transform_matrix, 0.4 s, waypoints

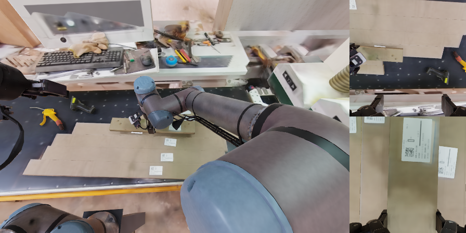R 447 65 71, 0 0 -100, -100 8 0, 70. L 377 328 420, 47 -2 -88, 4 100 0, 88. Camera 74 -8 762, 52 -5 -85, -6 -100 2
right matrix: -0.080 -0.997 -0.001 0.447 -0.997 0.080 0.000 0.065 0.000 0.001 -1.000 0.071; gripper: 0.070
left matrix: -0.884 0.041 0.467 0.377 0.034 0.999 -0.023 0.328 -0.467 -0.004 -0.884 0.420; gripper: 0.088

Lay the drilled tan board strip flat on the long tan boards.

right matrix: -0.103 -0.995 0.000 0.349 -0.995 0.103 0.000 0.124 0.000 0.000 -1.000 0.067; gripper: 0.030
